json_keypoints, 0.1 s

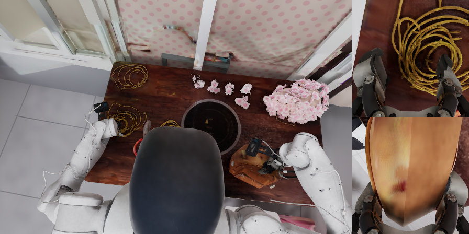R 235 -382 199, -6 19 -98, 88 -46 -14, 83. L 403 329 23, 36 13 -93, 34 -94 0, 74. Camera 61 -8 1225, 33 1 -95, 7 -100 1
{"right": {"points": [241.8, -404.4, 316.9, 189.9, -358.0, 206.5, 280.0, -405.6, 192.1]}, "left": {"points": [360.4, 313.5, 134.4, 419.1, 284.4, 23.3, 387.0, 373.1, 23.2]}}

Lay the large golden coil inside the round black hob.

{"right": {"points": [241.9, -404.2, 316.9, 207.1, -366.9, 203.7, 262.8, -396.4, 194.8]}, "left": {"points": [360.1, 313.0, 124.0, 417.7, 286.2, 12.8, 387.3, 370.5, 12.8]}}
